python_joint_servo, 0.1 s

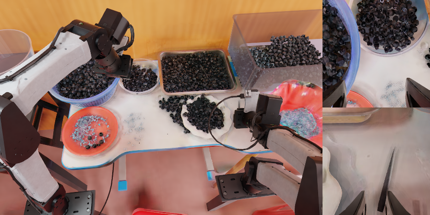R joints -13 57 10 2 -8 -8, 257 -343 26, 71 -3 -70, -4 -100 0, 22. L joints -33 104 98 -61 -7 -16, 368 89 179, 38 -10 -92, -27 -96 0, 59. Camera -110 5 708, 52 -6 -85, -11 -99 1
right.servo_j([-0.234, 0.996, 0.177, 0.034, -0.138, -0.135])
right.gripper.move(0.022)
left.servo_j([-0.579, 1.816, 1.705, -1.069, -0.126, -0.287])
left.gripper.move(0.059)

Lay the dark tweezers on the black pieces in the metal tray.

right.servo_j([-0.255, 1.037, 0.180, 0.055, -0.143, -0.140])
right.gripper.move(0.023)
left.gripper.move(0.060)
